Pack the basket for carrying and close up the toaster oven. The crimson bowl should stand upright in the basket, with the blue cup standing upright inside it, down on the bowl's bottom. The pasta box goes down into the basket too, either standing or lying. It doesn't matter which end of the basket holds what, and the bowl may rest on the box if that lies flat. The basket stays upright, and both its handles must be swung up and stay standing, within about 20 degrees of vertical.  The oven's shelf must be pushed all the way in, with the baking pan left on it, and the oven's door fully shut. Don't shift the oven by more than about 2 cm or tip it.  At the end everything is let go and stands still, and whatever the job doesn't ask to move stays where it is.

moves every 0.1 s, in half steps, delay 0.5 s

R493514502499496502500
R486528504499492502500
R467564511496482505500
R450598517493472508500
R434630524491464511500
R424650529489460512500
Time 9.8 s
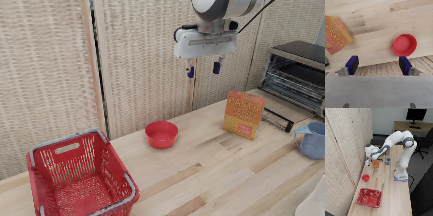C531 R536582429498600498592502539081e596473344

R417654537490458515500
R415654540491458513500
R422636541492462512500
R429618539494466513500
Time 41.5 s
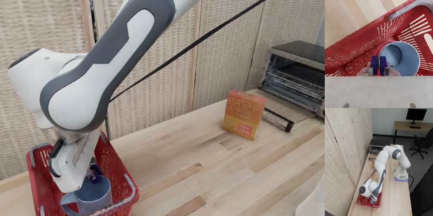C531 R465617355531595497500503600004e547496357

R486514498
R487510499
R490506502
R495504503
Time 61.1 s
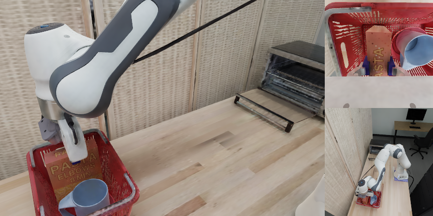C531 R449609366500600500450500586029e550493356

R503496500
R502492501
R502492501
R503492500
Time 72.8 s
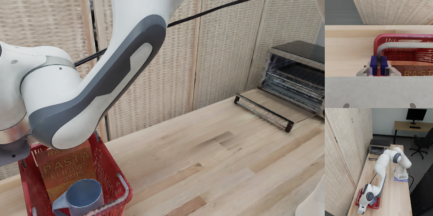C531 R423601359472585545416501446006e541500349

R522486514530510524495
R516490522522510517495
R513492525514510512495
R510490525508510509495
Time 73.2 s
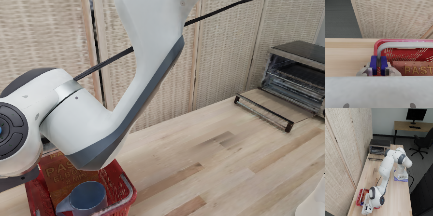C531 R426602355458561567416502446006e541498339

R510490522506510508495
R510490522505510507495
R511490521505510507495
R510490519505510507495
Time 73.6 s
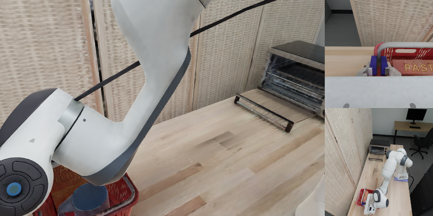C531 R427602355455552573416502446006e541498336

R508490515503508505495
R506490508502504504495
R503492503
R502492501
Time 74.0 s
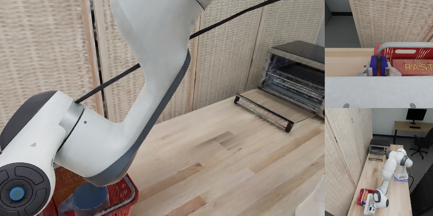C531 R428602356456550574415501448006e541499335

R501492498
R501494498
R501494498
R501496498
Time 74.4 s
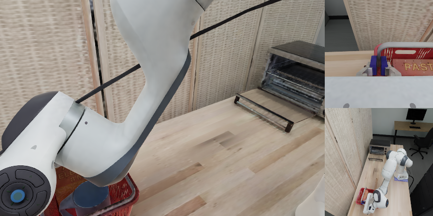C531 R428601358457549576413500450006e541498335

hold
hold
hold
hold
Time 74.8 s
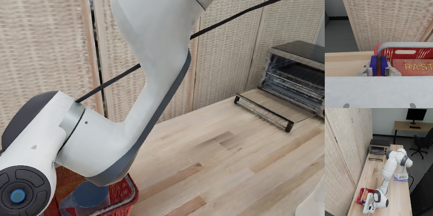C531 R428601358456548576413500450006e541498335

hold
R502502501501500498521
R502502501501500498521
R502502501500500500514
